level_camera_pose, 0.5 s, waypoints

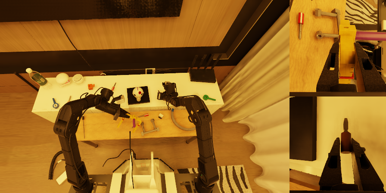R 111 929 484, -33 74 59, 94 33 11, 14. L -103 814 281, 85 49 -20, 10 -52 -85, 18. Camera 982, 0 89 45, 100 0 0
R528732371467574559594533511014 L474704320585549480510448415018

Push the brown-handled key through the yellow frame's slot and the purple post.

R519727367453575546582557492000 L474704320585549480510448415000
